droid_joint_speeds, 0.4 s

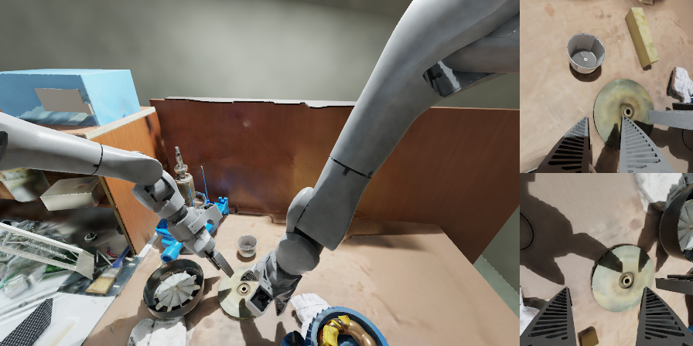R joints 75 1 -147 -130 54 -27 -6, 390 14 60, 27 22 -94, 54 77 34, 119. L joints -57 47 136 -96 -105 41 -16, 470 131 59, -1 -42 -91, -63 -70 33, 54. Base. Camera 44 22 651, 87 -1 -49, -1 -100 0

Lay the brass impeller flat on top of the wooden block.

[-0.01, 0.01, 0.00, 0.00, 0.00, -0.01, -0.01, 0.19, 0.07, -0.03, 0.00, 0.02, 0.01, -0.06, 0.01, 0.54, 0.000, 0.000, 0.000]
